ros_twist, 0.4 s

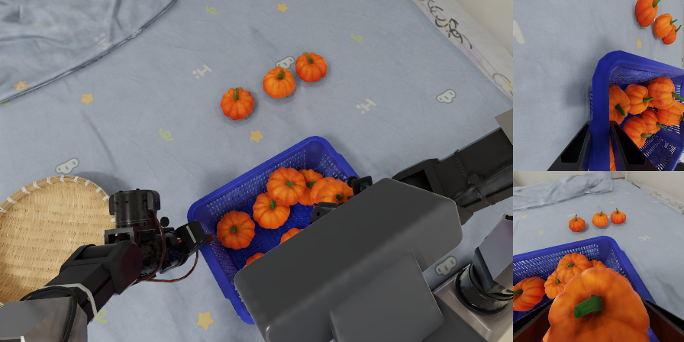R 238 -174 159, 51 -14 -85, -30 -95 -2, 79. L 324 72 90, -3 -54 -84, -3 -84 54, 17. Camera 176 46 747, 31 -20 -93, -54 -84 0

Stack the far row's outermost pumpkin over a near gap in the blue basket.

right_twist: {linear: {x: -0.066, y: 0.070, z: -0.082}, angular: {x: 0.00, y: 0.03, z: 0.01}}
right_gripper: {position: 0.037}
left_twist: {linear: {x: 0.000, y: 0.000, z: 0.000}, angular: {x: 0.00, y: 0.00, z: 0.00}}
left_gripper: {position: 0.000}
